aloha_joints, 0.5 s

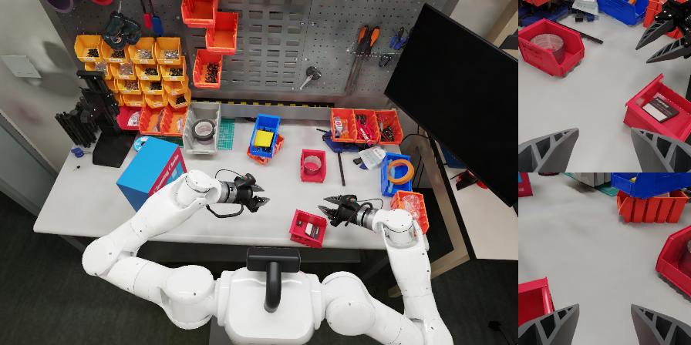R joints -122 -32 133 -124 44 38 54, 384 -219 118, 55 67 -50, 78 -62 2, 36. L joints 30 -21 -49 -130 -96 59 -6, 367 15 196, 30 -74 -60, -89 -45 10, 37. Camera -161 41 1122, 56 0 -83, 3 -100 3
[0.527, -0.368, -0.864, -2.276, -1.672, 1.028, -0.110, 0.46, -2.130, -0.557, 2.321, -2.168, 0.766, 0.656, 0.935, 0.46]

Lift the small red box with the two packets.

[0.111, -0.378, -0.540, -2.258, -1.584, 1.037, -0.359, 0.45, -2.147, -0.446, 2.343, -2.078, 0.754, 0.574, 1.119, 0.45]
